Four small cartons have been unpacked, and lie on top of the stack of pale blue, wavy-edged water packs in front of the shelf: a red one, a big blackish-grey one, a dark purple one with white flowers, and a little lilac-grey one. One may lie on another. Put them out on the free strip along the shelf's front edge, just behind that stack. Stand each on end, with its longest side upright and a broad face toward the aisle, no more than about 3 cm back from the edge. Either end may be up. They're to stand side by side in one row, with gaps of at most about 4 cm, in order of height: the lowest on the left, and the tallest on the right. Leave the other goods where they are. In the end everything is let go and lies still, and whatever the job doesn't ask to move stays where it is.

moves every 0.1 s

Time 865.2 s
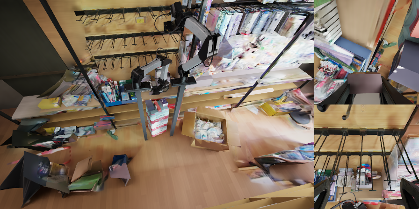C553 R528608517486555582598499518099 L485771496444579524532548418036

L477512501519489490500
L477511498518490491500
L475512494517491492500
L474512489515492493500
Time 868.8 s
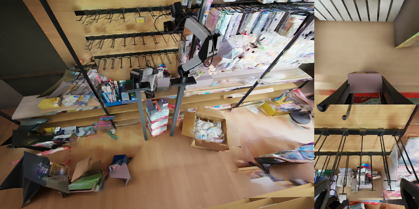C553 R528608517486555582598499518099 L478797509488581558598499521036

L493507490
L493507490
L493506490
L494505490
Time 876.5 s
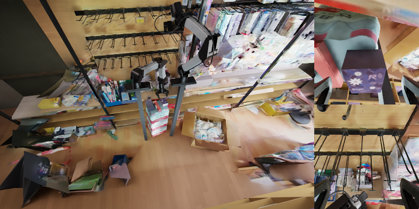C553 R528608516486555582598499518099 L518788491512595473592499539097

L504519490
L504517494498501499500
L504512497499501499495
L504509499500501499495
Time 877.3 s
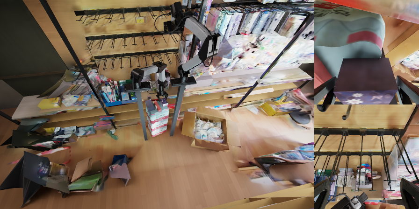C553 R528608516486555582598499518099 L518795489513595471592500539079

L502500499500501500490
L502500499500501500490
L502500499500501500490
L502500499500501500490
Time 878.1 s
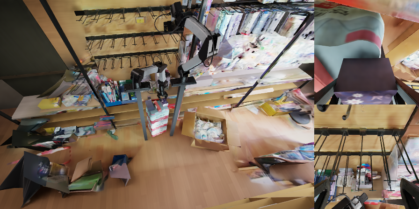C553 R528608516486555582598499518099 L519795489513595471592500539067

L504485510502499499505
L506470508503499499500
L511456511505500500500
L528451518514501501500
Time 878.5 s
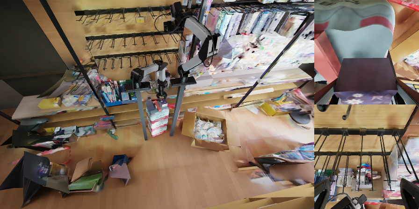C553 R528608516486555582598499518099 L517790485511595470592502538067

L542453525523503501500
L538459525527502503500
L524465523527499506500
L503472527527497508500
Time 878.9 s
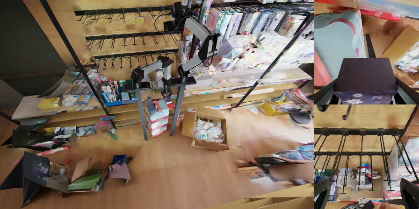C553 R528608516486555582598499518099 L529780489510599493595493532067

L490474533528496508500
L480475537529497509500
L475475538530498510500
L468479532529501511500
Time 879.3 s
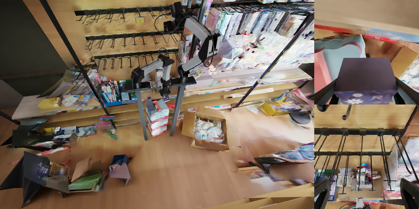C553 R528608516486555582598499518099 L522778495503598519594490532067

L461483524529503513500
L463483519528505513500
L465483516528505514500
L468485511527505514500
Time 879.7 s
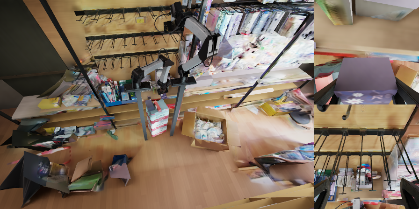C553 R528608516486555582598499518099 L516774501501588547596485525067

L467486507527504514500
L470488512527502513500
L474488518527500512500
L468497523523498514500
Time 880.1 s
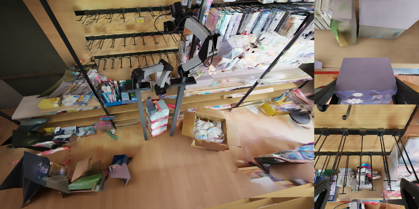C553 R528608516486555582598499518099 L511772504500572569597484517067

L464505527520496515500
L464507526516495515500
L462510525511493515500
L466510522508493514500
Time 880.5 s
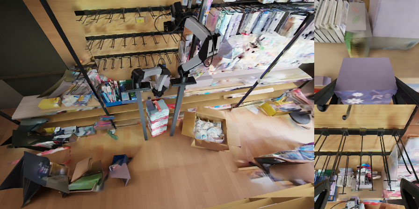C553 R528608516486555582598499518099 L503778509492563577598491517067

L472509520507494511500
L478504515505495509500
L482505510504496508500
L487505509503497506500
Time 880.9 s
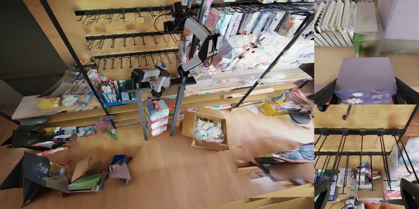C553 R528608516486555582598499518099 L498783513486560579598496520067

L488506508503497506500
L487504507502496505500
L488503507502496505500
L490499507503496504500
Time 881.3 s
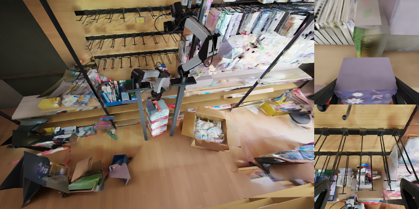C553 R528608516486555582598499518099 L497787513485560579598498520067

L491499507503497504500
L490500506503497504500
L490502506503497504500
L490500505503496504500
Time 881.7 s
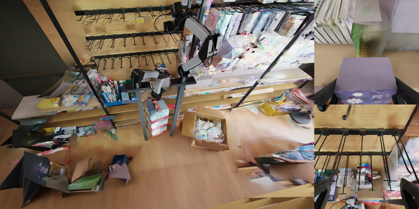C553 R528608516486555582598499518099 L497789513486559579598498520067

L490497506502496504500
L490496504502497504500
L490496504502497504500
L490496503501497504500
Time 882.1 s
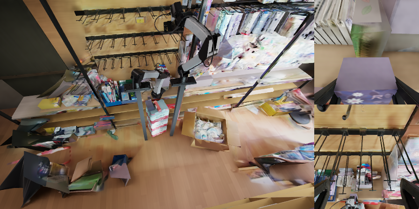C553 R528608516486555582598499518099 L497789514485559580598498520067

L490496503502497504500
L491497503501497503500
L493497503501498502500
L497498502
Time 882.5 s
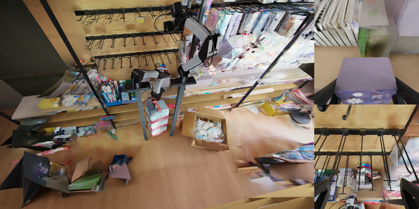C553 R528608516486555582598499518099 L495789515481558580597501522067

L499498501
hold
hold
hold
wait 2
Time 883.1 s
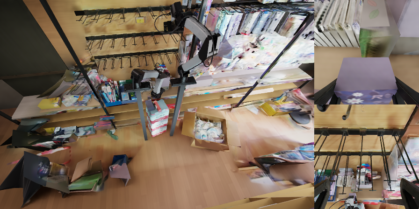C553 R528608516486555582598499518099 L494788515481557580597501523067

L501499500500500500531
L501499500500500500531
L501499500500500500517
hold
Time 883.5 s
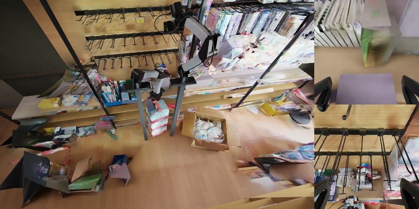C553 R528608516486555582598499518099 L494788515480557580597501523097

L503499501
L503499501
L505492505501500499500
L508485508502500498500
L510475506502501497500
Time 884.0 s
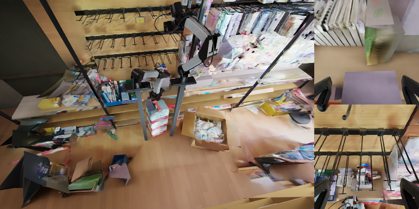C553 R528608516486555582598499518099 L493787513480558579597503523097

L513466505503501497500
L516465493500503495500
L519468480497505492500
L521479469492505489500
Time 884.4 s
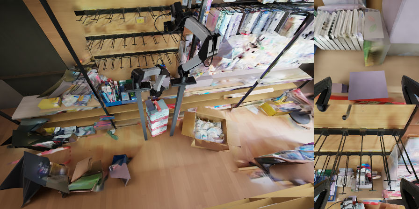C553 R528608516486555582598499518099 L495776509483559579598501520097

L520491463487504486500
L518497469487502486500
L518505472484500485500
L520511473480498485500
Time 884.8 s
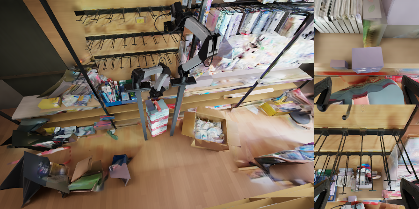C553 R528608516486555582598499518099 L496776498489572569598497519097

L529515480478497484495
L538516487477496482495
L542512494476496483490
L545509498476497483490
